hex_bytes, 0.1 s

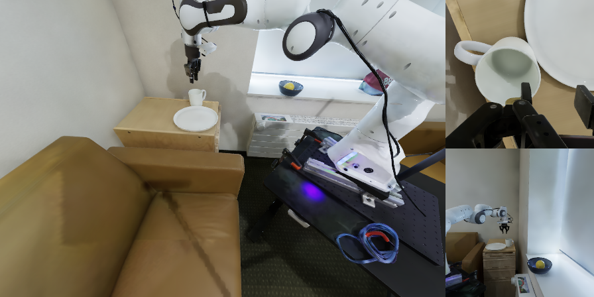R -149 289 819, -5 100 4, -35 2 -93, 45. Camera 674, 4 72 70, 100 -6 0

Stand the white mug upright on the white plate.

7EF7F98D080973E806815
